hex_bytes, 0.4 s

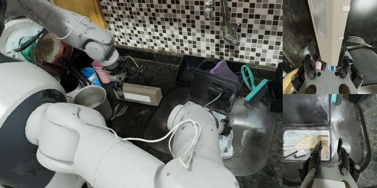R 126 689 528, 44 72 53, 77 0 -64, 51. L -213 691 772, 14 99 3, -39 9 -91, 79. Camera 731, -15 68 72, 98 21 0

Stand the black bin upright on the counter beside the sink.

7DB80286C8008008009578027F27F68008017FF559
